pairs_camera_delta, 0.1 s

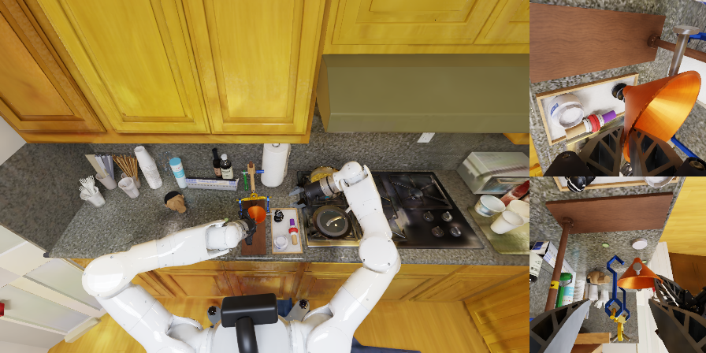R 115 105 1020, -80 37 48, -7 73 -68, 52. L -37 211 1023, 35 2 94, -12 -99 7, 3. Camera 1111, -1 -68 -74

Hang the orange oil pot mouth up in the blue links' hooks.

R: rotation rx=+0.0 ry=+0.0 rz=-0.1 grip=-1 | L: position x=-4 y=-9 z=+9 rotation rx=+0.0 ry=-0.5 rz=+0.1 grip=-3
